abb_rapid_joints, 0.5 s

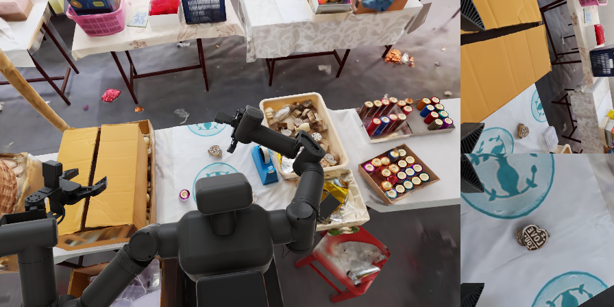R joints 113 -152 -117 -101 -7 84 64, 514 -65 145, 10 29 -95, 94 -34 0, 108. L joints 63 49 118 -137 82 75 -41, 270 439 424, 75 -29 -59, -38 -93 -2, 108. Camera -193 -15 1288, 49 -3 -87, -10 -99 -2
T_ROB_R: MoveAbsJ [112.9,-151.7,-116.6,-100.7,-6.6,84.1,64.0], vmax, fine, tool0;
T_ROB_R: g_MoveTo 108.0;
T_ROB_L: MoveAbsJ [63.0,48.7,118.3,-136.6,82.1,75.2,-41.5], vmax, fine, tool0;
T_ROB_L: g_MoveTo 108.0;

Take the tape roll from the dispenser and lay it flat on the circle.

T_ROB_R: MoveAbsJ [114.6,-146.3,-118.8,-104.3,-8.1,79.2,65.2], vmax, fine, tool0;
T_ROB_R: g_MoveTo 107.6;
